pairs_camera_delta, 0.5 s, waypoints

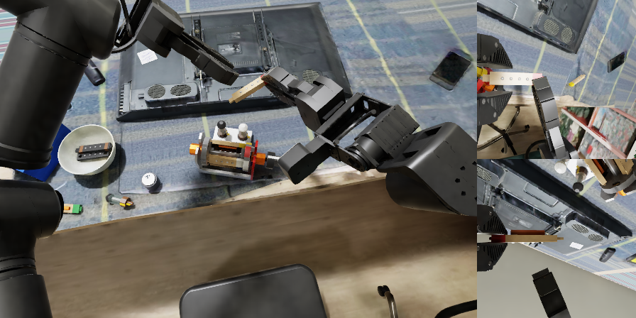R 66 -164 532, -49 -53 69, -44 -53 -72, 10. L -20 -168 502, 72 29 63, 29 69 -66, 31. Camera 691, 0 -39 -92

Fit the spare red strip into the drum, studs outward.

R: position x=-1 y=+0 z=+0 rotation rx=+0.1 ry=+0.0 rz=+0.0 grip=-10 | L: position x=+33 y=+11 z=+30 rotation rx=+0.5 ry=-0.2 rz=+0.1 grip=+1
